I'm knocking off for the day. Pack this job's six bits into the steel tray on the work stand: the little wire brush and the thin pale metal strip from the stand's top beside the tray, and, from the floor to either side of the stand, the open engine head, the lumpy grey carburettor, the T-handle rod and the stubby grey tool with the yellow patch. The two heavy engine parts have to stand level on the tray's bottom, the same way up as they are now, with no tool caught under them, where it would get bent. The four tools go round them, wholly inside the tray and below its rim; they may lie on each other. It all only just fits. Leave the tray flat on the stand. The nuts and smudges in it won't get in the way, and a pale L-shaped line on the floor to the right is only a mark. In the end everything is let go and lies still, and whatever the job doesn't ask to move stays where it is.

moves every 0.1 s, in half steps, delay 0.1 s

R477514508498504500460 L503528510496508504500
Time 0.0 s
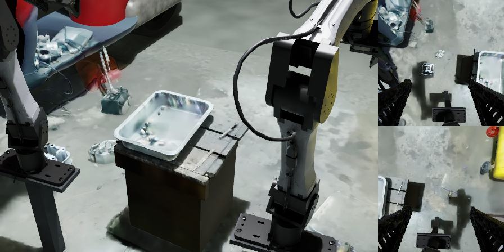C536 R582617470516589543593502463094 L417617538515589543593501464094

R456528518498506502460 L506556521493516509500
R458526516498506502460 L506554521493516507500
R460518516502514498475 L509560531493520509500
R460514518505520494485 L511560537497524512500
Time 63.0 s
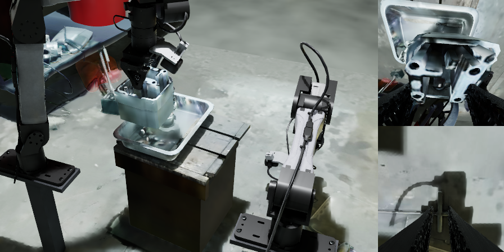C536 R575759523476597508539502592026 L471645497495600508465505407075

R498524500 L502524500496500504490
R500520502 L502530502495500506490
R501518508 L502536502495500506490
R499514506 L502534500495500506490
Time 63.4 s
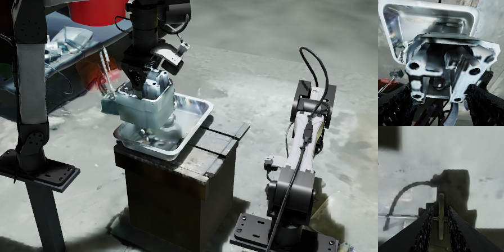C536 R574763522476597508539502592026 L471646497493599507465504406075

R500512504 L502534498496500504490
R498512502 L504532500496500504490
R498516504 L502534500
R498518504502500502500 L502536500495500506490
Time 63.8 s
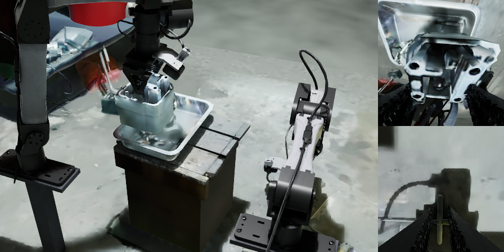C536 R575764522476597508539502592026 L472649497491599506465503406075

R498514504 L500530500496500504490
R498508502 L498524498
R498510496 L498520498
R498508496 L496516498
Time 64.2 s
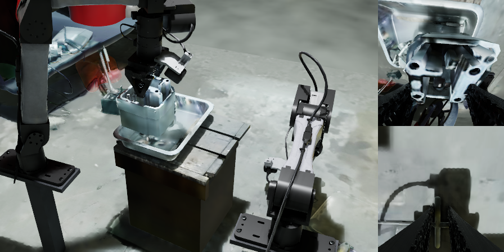C536 R574765523476597509539501592026 L473651498490599506465502406075

R498508496 L494516497
R498508496 L494516497
R498508496 L494516497
R498508496 L494516497
R498510496 L494516497
R499508494 L494516497
R499508494 L494512497
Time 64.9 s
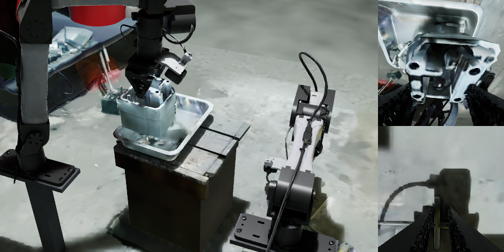C536 R574765524475596510539501592026 L472652497490599505465501406075

R499508492 L496506500
R499508494
R499508492
R499508492
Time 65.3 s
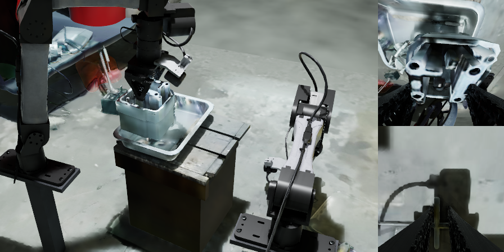C536 R574765524475596510539501592026 L472653497489599504465500406075

R499508492
R499508492
R499508492
R499508492 L498514498
R499508492 L498530500
R499508492 L496544500
